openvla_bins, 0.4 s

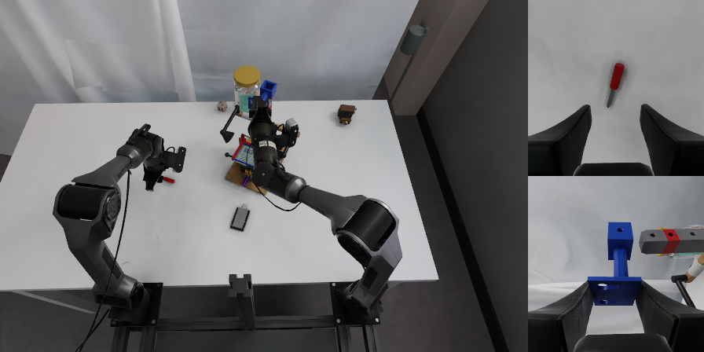R -16 -184 848, -12 -85 51, -5 52 85, 42. L -332 -13 1012, -16 32 93, -10 94 -34, 52. Camera 951, 1 -50 -87

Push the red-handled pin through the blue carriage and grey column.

128 132 136 128 129 127 0 143 123 131 108 132 158 134
